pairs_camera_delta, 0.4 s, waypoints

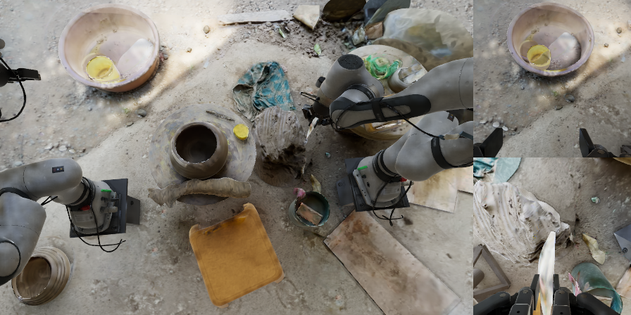R 316 -139 1072, -4 40 92, 90 42 -14, 20. L -709 -266 876, -3 -19 98, 100 -10 2, 89. Camera 1448, -2 -30 -95

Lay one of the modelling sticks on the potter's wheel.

R: position x=-143 y=+75 z=-26 rotation rx=-0.5 ry=-2.2 rz=-6.9 grip=-20
